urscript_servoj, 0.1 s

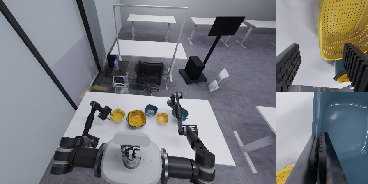R joints -46 81 82 -71 -6 110 30, 653 -417 132, 7 -30 -95, -54 -82 22, 2. L joints -107 -85 103 -112 -39 115 -89, 478 315 118, 1 -46 -89, 83 -49 26, 44. Camera -118 -30 1270, 66 5 -75, 9 -100 2
servoj([-0.8111, 1.4156, 1.4384, -1.2327, -0.1011, 1.9130, 0.5164]) # right
rq_move(248) # right
servoj([-1.8653, -1.4906, 1.7981, -1.9569, -0.6791, 2.0076, -1.5572]) # left
rq_move(113) # left

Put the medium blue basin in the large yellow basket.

servoj([-0.7641, 1.4418, 1.2564, -1.3118, 0.0482, 1.8614, 0.3244]) # right
rq_move(255) # right
